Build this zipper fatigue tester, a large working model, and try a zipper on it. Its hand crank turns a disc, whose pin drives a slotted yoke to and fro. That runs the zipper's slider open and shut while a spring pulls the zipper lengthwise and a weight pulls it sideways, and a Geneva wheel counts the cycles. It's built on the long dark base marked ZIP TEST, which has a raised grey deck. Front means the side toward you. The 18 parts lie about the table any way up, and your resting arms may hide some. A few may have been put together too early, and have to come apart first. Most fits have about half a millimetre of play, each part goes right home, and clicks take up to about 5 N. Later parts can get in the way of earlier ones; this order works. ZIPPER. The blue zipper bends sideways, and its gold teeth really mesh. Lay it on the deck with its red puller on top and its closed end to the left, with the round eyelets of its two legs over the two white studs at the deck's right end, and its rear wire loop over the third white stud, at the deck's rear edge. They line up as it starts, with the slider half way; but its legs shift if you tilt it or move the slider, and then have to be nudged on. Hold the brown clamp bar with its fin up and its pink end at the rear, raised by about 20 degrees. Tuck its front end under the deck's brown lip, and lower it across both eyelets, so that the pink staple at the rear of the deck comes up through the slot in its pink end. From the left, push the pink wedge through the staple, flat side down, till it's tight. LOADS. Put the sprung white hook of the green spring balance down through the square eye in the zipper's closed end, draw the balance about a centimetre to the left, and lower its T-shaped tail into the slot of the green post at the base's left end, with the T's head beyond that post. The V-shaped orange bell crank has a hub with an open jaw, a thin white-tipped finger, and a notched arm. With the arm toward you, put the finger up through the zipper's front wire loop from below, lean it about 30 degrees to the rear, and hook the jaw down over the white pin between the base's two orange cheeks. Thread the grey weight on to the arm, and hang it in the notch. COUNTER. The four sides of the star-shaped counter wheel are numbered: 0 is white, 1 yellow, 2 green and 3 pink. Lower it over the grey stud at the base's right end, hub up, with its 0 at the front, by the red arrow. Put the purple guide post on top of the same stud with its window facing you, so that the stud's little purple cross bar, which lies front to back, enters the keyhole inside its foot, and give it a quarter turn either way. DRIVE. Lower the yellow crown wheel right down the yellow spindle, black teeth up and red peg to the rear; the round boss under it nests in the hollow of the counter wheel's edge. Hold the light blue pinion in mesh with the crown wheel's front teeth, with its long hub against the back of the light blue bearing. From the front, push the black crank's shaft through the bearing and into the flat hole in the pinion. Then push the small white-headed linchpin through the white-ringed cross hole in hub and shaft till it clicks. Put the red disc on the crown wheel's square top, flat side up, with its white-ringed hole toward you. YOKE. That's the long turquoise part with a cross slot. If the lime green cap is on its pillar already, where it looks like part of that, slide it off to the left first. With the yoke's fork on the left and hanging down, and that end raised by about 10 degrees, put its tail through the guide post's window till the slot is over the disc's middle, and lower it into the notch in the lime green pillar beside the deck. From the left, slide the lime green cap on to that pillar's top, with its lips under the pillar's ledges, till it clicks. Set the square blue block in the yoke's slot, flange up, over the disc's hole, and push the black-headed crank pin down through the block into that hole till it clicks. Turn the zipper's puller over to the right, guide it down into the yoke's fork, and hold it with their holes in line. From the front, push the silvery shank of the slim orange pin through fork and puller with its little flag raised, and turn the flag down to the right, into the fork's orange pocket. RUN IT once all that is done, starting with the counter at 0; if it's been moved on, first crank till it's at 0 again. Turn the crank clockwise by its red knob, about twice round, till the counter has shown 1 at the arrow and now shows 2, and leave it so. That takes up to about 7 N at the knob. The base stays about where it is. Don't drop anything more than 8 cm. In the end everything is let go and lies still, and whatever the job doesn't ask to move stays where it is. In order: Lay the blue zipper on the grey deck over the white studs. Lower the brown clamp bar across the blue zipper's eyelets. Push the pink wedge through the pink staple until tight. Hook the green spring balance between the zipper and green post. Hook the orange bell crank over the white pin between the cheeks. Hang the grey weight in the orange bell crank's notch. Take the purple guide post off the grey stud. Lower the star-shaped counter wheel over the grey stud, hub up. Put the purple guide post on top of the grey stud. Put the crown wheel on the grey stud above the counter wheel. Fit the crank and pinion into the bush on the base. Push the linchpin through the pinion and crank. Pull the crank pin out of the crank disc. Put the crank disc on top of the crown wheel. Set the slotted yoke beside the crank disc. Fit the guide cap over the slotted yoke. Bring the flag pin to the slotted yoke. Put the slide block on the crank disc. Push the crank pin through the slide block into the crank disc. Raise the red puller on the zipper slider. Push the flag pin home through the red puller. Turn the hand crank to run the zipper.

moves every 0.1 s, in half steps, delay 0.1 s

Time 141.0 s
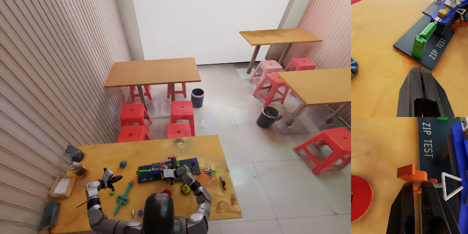C548 R469758340422562495484489598007e530732306 L405742341567550555568490427000e401711278

R499490510
R499490510
R499490510
R497490508
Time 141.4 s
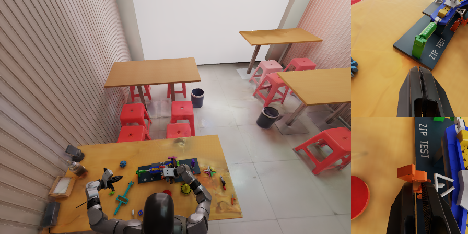C548 R469757342422562495484488598007e530731307 L405742341567550555568490427000e401711278

R497490510
R497490510
R497490510
R498494506508500503494
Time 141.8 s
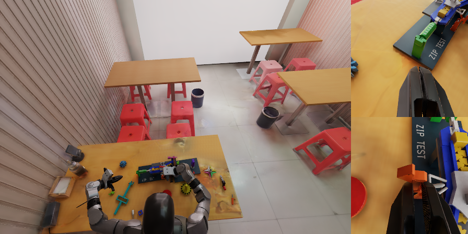C548 R469755343422563495484488598007e529730308 L405742341567550555568490427000e401711278

R498498502518500505494
R498500500528500506494
R500498500530500506494
R498496502532500506494
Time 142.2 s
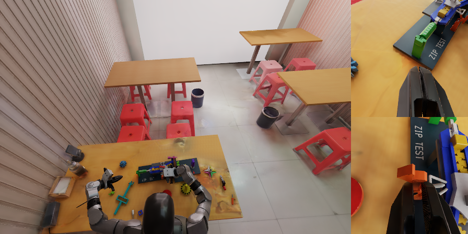C548 R469756343421561500485479597007e531732306 L405742341567550555568490427000e401711278

R498494502532500506494
R498496504524500504494
R498500506516500503494
R500504504508500501494
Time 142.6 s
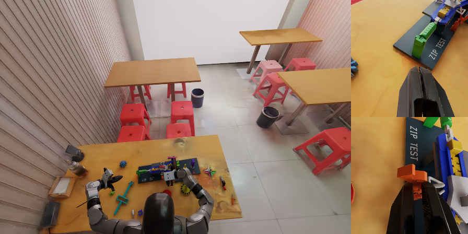C548 R469756343419558510485464592007e533734302 L405742341567550555568490427000e401711278

R500508502506500500494
R500510502506500500494
R500512502
R500510500506500502494
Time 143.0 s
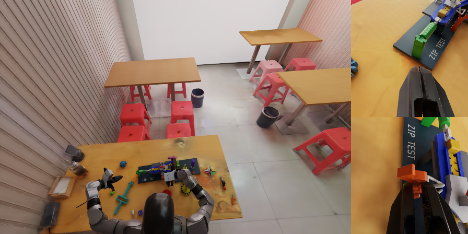C548 R469757344419557512485460590007e533735302 L405742341567550555568490427000e401711278

R500508500506500502494
R500508502508500501494
R500508502506500500494
R500508502508500501494
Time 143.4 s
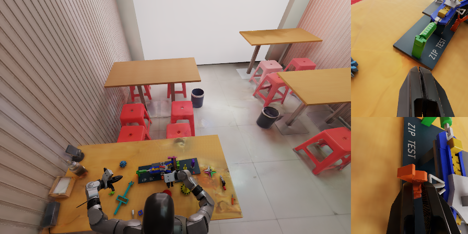C548 R469758344418556514485456589007e534735301 L405742341567550555568490427000e401711278

R500508502508502503494
R500508502508502503494
R500510504506502500494
R500500500500500500494
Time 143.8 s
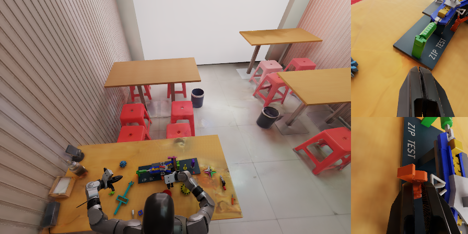C548 R469759343417554516485452586007e534736300 L405742341567550555568490427000e401711278

R500500500500500500494
hold
hold
R500500502500502500514
R500500502500502500510
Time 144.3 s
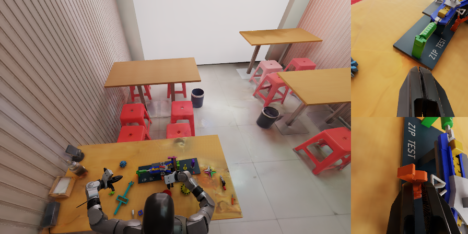C548 R469759343417554516485451586008e534736300 L405742341567550555568490427000e401711278

R500500500500500500506
hold
hold
hold
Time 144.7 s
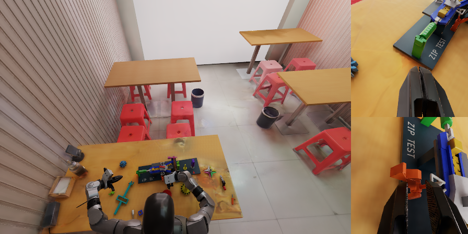C548 R469759344417554516485451586017e534736300 L405742341567550555568490427000e401711278

R506496498
R514492497
R527482494
R533472490
R533470490
